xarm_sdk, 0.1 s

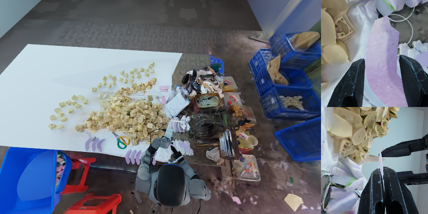R 243 -24 93, 78 62 -4, -8 16 98, 1. L 310 -3 107, 47 -22 -85, -23 -97 12, 31. Camera 56 53 1109, 46 3 -89, 8 -100 0
right.set_servo_cartesian([242.7, -24.2, 93.4, 92.3, 9.8, 129.0])
right.set_gripper_position(11)
left.set_servo_cartesian([310.1, -3.4, 106.8, 172.2, -30.6, -9.7])
left.set_gripper_position(321)

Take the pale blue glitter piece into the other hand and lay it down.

right.set_servo_cartesian([244.1, -24.1, 93.8, 92.2, 10.2, 129.1])
right.set_gripper_position(0)
left.set_servo_cartesian([310.0, -3.5, 107.3, 172.3, -30.5, -9.8])
left.set_gripper_position(239)
